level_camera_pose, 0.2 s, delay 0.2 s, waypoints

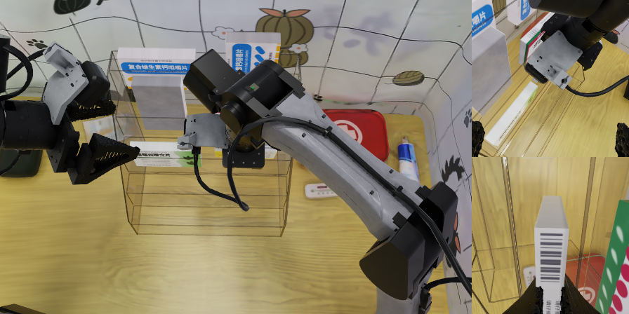R 20 661 353, -1 96 26, 3 -26 96, 11. L -154 503 294, 75 59 30, 48 -18 -86, 93. Camera 869, 1 89 45, 100 -1 0
R505665338499596526503474596011 L462626324575559530548482414093

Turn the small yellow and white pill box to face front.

R506663336499596526502474596017 L458628327568564535554489417083
